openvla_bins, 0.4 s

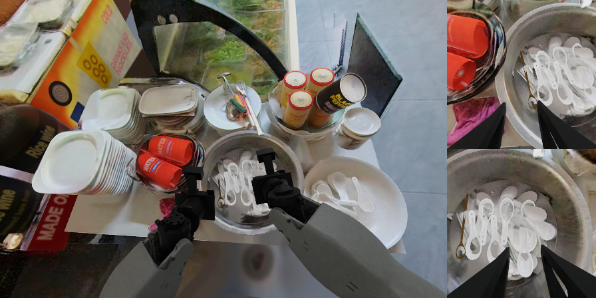R 130 93 590, 3 -10 99, 97 -23 -5, 42. L -57 129 580, 18 -20 96, 98 3 -17, 41. Base. Camera 737, -14 -43 -89

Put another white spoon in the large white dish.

126 170 123 85 136 127 138 128 128 128 128 128 128 117 128 128 128
